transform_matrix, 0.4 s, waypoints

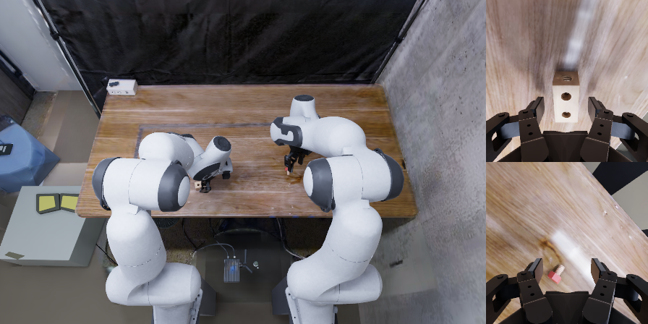R 488 -229 103, -34 -2 -94, -65 72 22, 60. L 439 180 34, -6 34 -94, -98 -19 -1, 54. Camera -91 2 1246, 46 0 -89, -1 -100 0
right matrix: -0.675 -0.654 -0.341 0.488 -0.691 0.723 -0.020 -0.229 0.260 0.222 -0.940 0.103; gripper: 0.060
left matrix: 0.177 -0.983 -0.058 0.439 -0.921 -0.186 0.342 0.180 -0.347 -0.007 -0.938 0.034; gripper: 0.054

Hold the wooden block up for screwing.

right matrix: -0.672 -0.657 -0.342 0.487 -0.693 0.720 -0.022 -0.228 0.261 0.222 -0.940 0.102
left matrix: 0.178 -0.982 -0.063 0.440 -0.923 -0.189 0.334 0.180 -0.340 -0.001 -0.940 0.028; gripper: 0.000
